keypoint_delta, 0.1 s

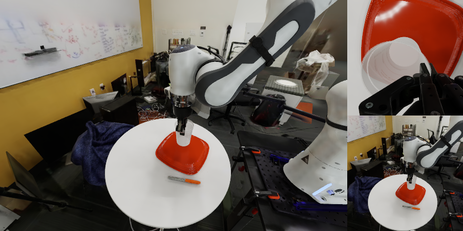R 53 390 433, 7 99 10, -26 11 -96, 5. Camera 539, 2 57 82, 100 -3 0

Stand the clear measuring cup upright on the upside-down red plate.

R509506489491501495493500504
